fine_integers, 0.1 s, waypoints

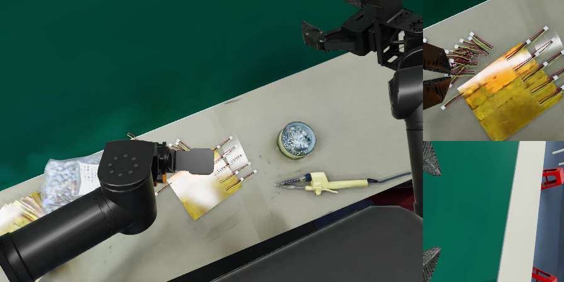R 475 -328 218, 76 23 -61, 27 -96 -1, 95. L 308 93 44, 1 -4 -100, -92 40 -2, 6. Camera 176 22 995, 16 -6 -99, -38 -93 0
47548,-32785,21794,-26760,-3651,-13191,9460,30773,9266,4366,17163,-26136,598,585

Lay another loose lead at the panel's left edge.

47547,-32785,21794,-26760,-3651,-13191,9460,26541,11655,4069,21344,-22352,1102,0
